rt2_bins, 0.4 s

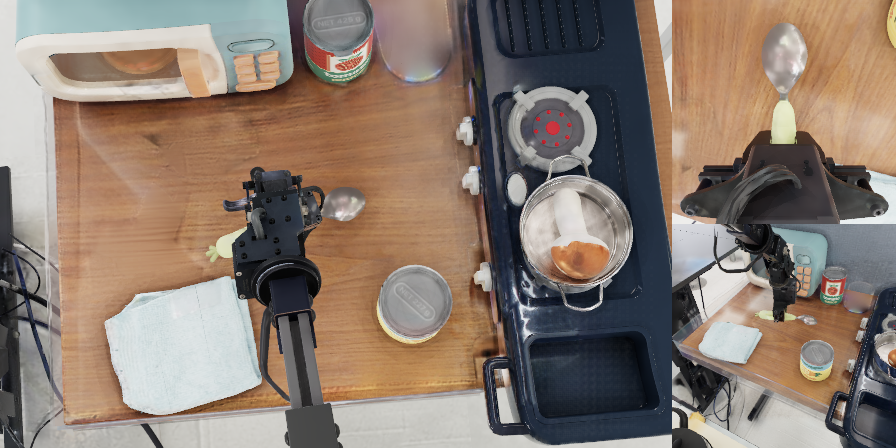R 346 45 53, 13 5 -99, -94 -30 -14, 21. Camera 151 2 992, 20 -1 -98, -6 -100 0

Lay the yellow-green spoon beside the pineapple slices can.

0 128 108 117 128 131 82 255
